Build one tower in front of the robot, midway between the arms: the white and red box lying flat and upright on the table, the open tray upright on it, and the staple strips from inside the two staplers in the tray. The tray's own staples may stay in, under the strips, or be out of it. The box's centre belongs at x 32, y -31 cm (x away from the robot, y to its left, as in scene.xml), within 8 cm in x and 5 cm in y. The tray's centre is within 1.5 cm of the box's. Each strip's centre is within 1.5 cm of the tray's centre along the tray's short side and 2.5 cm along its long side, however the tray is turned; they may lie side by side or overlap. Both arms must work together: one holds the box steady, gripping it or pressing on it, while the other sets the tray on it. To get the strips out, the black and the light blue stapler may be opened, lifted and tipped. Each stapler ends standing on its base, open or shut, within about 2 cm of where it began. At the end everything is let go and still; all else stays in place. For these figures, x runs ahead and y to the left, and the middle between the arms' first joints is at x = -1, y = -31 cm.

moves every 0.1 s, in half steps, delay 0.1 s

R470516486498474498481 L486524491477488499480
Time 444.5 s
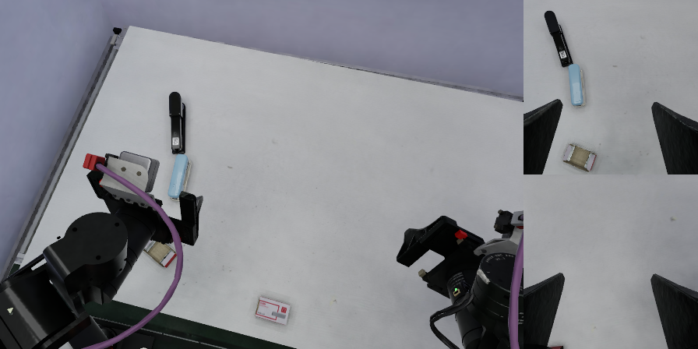C569 R573638271524557578589520458095 L465632293529539587595493471094

R439530472497446497481 L470548484456478495480
R398548454496412493486 L451576472428460491485
R368548446503386493500 L438582466413446484500
R348544447511368494500 L433590455403434478500
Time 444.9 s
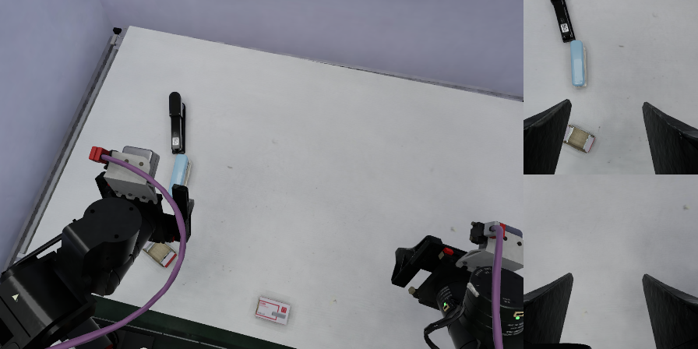C569 R565647264503562578597516483076 L460641291518561577598487487075

R341546446517362494500 L435592446400426474500
R337544445526358498500 L440592439402420472500
R335540443533356503500 L448586438404416471500
R334534441541358510500 L453576441408412471500
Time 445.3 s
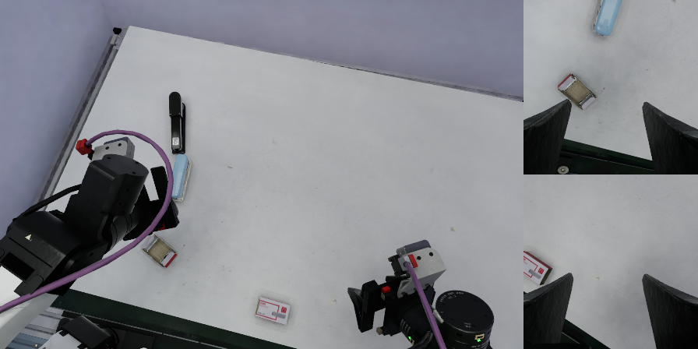C569 R544660255457563565589515544076 L449657286502590544593483532075

R334528441548358516500 L457568444412408472500
R350540448549374520500 L467574452425418475500
R368550455548388524500 L476582456436426479500
R407550475541424522500 L491584465458452484500
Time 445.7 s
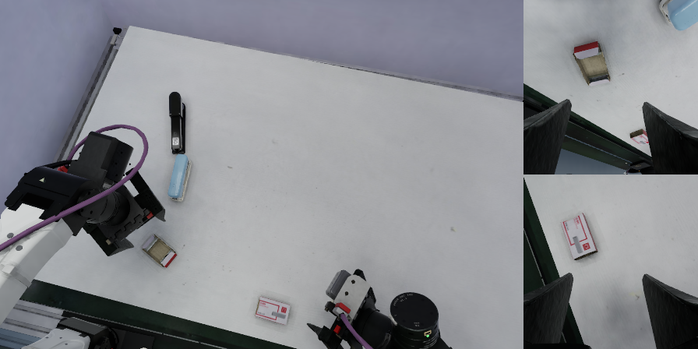C569 R524672245423554534547511587076 L442670282501600507570494571075

R437540493535450521500 L498582474473470489500
R459498509533472522500 L506550491491484494500
R466474515529482520500 L505522505501490494500
R472462512522486516500 L504504509501492496500
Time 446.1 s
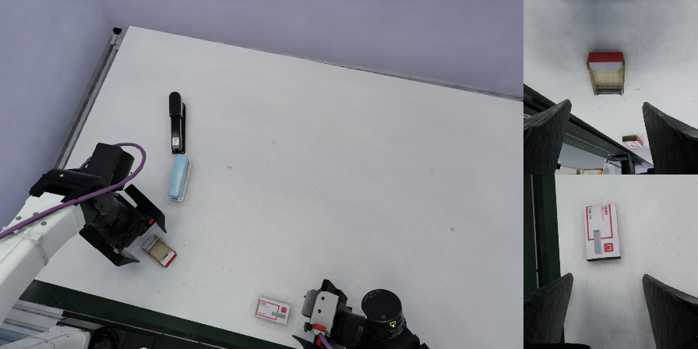C569 R519682243417549525532506594076 L442680278504600497562500578075

R477468507515488513500 L500500502500494498500
R482478500510488510500 L499500496496494499500
R483480497508488509500 L497500495496494499500
R485482495508490509500 L497500495496494499500
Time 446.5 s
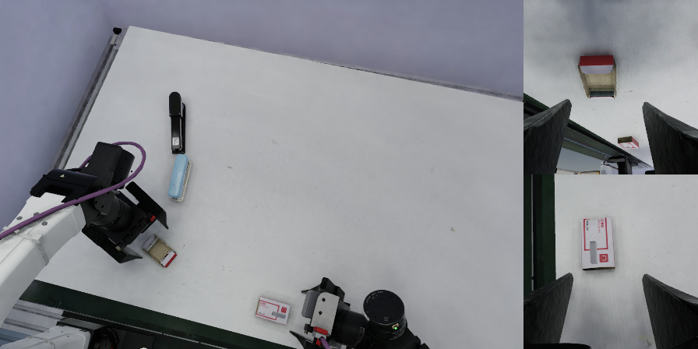C569 R518680245415546526531503595076 L442680279505600498562498579075

R485484495506490507500 L497500495496494499500
R485484495506490507500 L496500493496494499500
R487484495506490507500 L496500493496494499500
R487484495506490507500 L496500493496494501500
R487486495506490507500 L496500493496494501500
R487486495506490507500 L496500493494494501500
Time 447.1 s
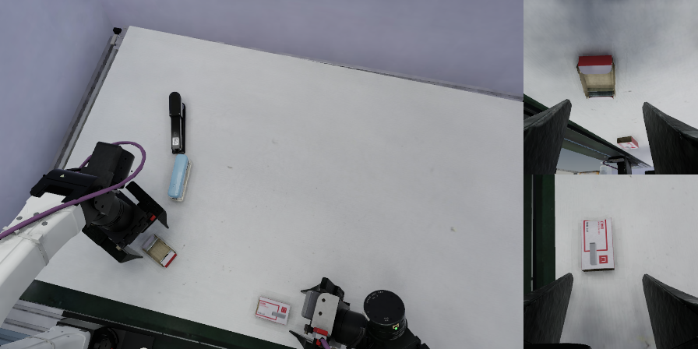C569 R518680245415546526531502595076 L442680280505600499562498579075

R487486495506490507500 L496500491494496501500
R487486495506490507500 L496500491494496501500
R487486495504490507500 L496500491496496501500
R487486495504492507500 L496500491494496501500
R489488494503492505500 L496500491494496501500
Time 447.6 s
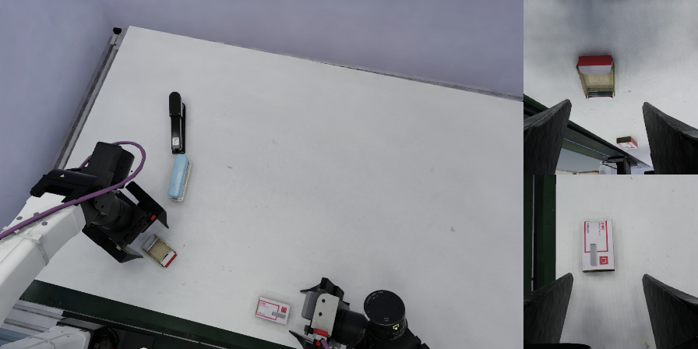C569 R518679245414545526530502596076 L442680280505600499561498579075

R489490496503494505500 L496500491494496501500
R491490496503494503500 L496500491494496501500
R491490496503494503500 L496500491494496501500
R491492494503494503500 L496500491496496501500
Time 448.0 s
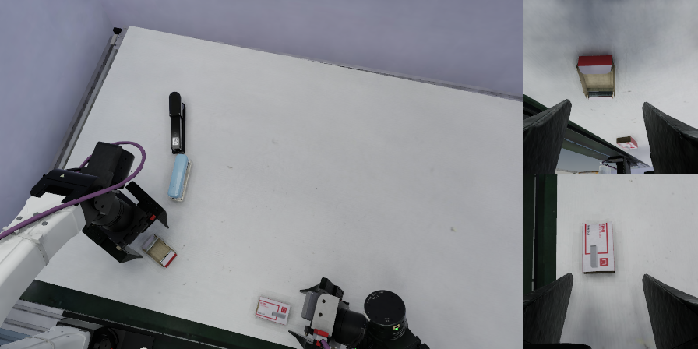C569 R518679245414544526530502596076 L442680280505600499561498579075

R491492494503494503500 L496500491
R491492494503494503500 L496500491
R491492496503494503500 L496500491
R491492496503494503500 L496500491
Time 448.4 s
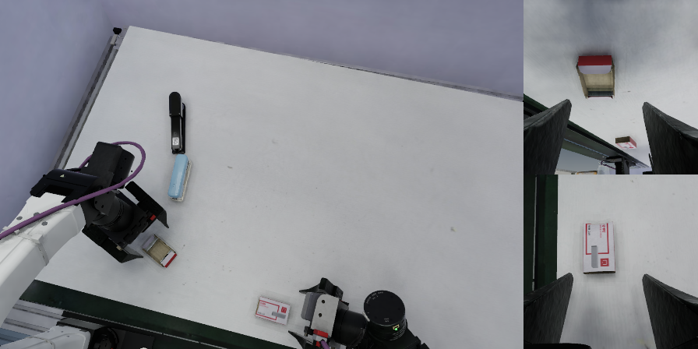C569 R517679245414544525529502596076 L442680280505600499561498580075

R493492495501494504500 L496500493
R493492497501496504500 L497500495
R493492497 L497500497
R493492497
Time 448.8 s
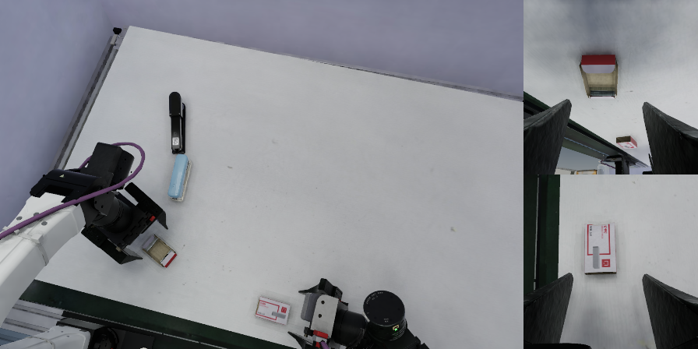C569 R517679245414544525529502596076 L442680279505600497560499580075

R494492499
R491498496503494503500 L497504497
R487502495503494503500 L497508495
R485504495503494503500 L499510494
R484510493500492502500 L500512498
R485510495500494502500 L500512502
